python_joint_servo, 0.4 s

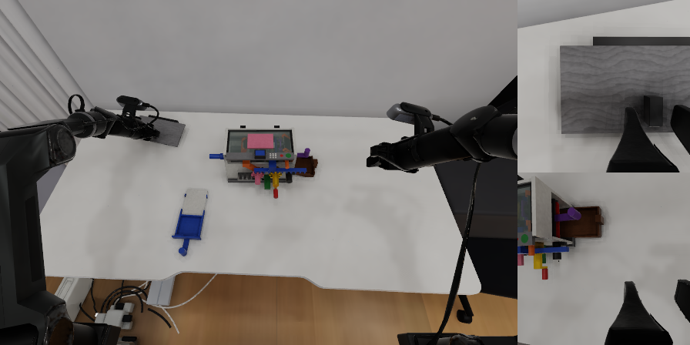R joints -5 98 -51 40 29 -39, 369 -270 205, 38 26 -89, 3 -96 -27, 39. L joints 14 153 -110 -50 22 66, 591 383 40, 57 -13 -81, -22 -98 0, 35. Camera 22 -2 684, 54 2 -84, 3 -100 0
right.servo_j([-0.081, 1.715, -0.893, 0.690, 0.505, -0.672])
right.gripper.move(0.039)
left.servo_j([0.245, 2.672, -1.914, -0.867, 0.385, 1.150])
left.gripper.move(0.035)

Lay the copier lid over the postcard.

right.gripper.move(0.038)
left.servo_j([0.232, 2.727, -1.979, -0.842, 0.391, 1.122])
left.gripper.move(0.033)
